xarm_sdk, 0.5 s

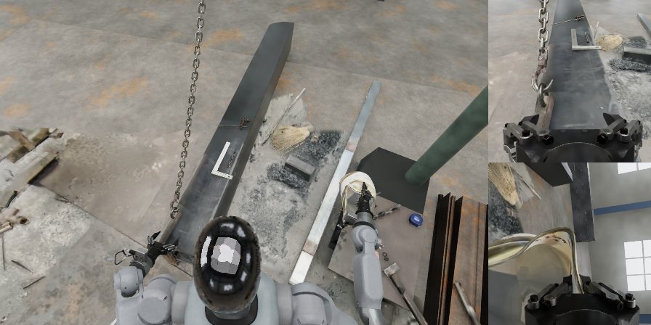R 562 -559 277, 95 -24 -20, 17 -16 97, 11. L 303 331 156, 79 -21 -57, -25 -97 1, 97. Camera -105 -39 1382, 56 3 -82, 6 -100 0
right.set_servo_cartesian([562.0, -558.9, 276.9, 101.8, -6.4, 74.7])
right.set_gripper_position(99)
left.set_servo_cartesian([303.5, 331.3, 156.4, 178.7, -55.2, -13.2])
left.set_gripper_position(850)

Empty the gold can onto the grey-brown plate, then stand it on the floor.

right.set_servo_cartesian([577.5, -489.7, 250.1, 110.4, -5.6, 79.9])
right.set_gripper_position(0)
